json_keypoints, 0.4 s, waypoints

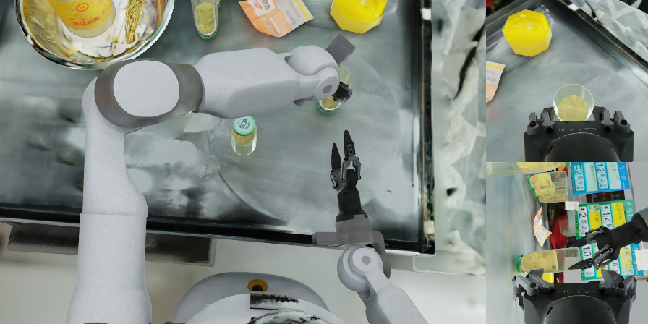R 458 -143 147, 98 18 0, 2 -9 100, 95. L 590 -128 149, 35 -30 -89, -65 -76 0, 62. Camera 93 45 1263, 25 2 -97, 9 -100 0
{"right": {"points": [340.0, -164.8, 147.4, 457.0, -137.6, 90.3, 459.0, -148.4, 204.6]}, "left": {"points": [548.2, -92.0, 255.3, 564.1, -159.1, 148.9, 616.8, -96.7, 148.8]}}

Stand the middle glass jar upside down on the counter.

{"right": {"points": [338.9, -165.8, 145.7, 450.2, -107.9, 101.7, 464.0, -182.0, 187.9]}, "left": {"points": [550.4, -92.7, 247.0, 579.7, -144.5, 140.8, 606.4, -113.1, 140.8]}}
